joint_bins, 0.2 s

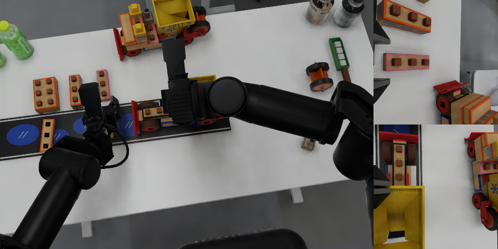R joints -66 -18 82 -84 -134 21 -79, 503 12 174, 34 -2 -94, -4 -100 1, 4. L joints -27 34 -47 -80 64 22 34, 580 218 49, 76 0 -64, 1 -100 1, 48. Camera 140 51 1113, 30 -5 -95, -16 -99 0

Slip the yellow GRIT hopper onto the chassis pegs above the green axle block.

123 127 136 127 123 123 132 0 128 128 128 128 128 128 128 113
